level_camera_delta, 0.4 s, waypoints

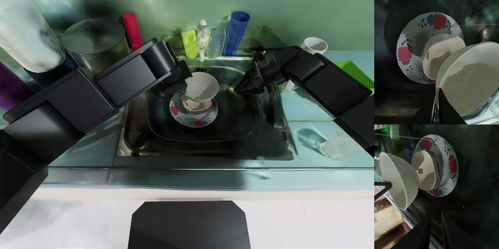R 183 440 385, -68 73 1, 73 68 -2, 15. L -8 437 379, 34 93 15, 87 -38 32, 4. Base. Camera 511, 1 87 49, 100 -1 0

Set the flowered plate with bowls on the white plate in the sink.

R500501499500500500501 L507506495499501499496 B500500500
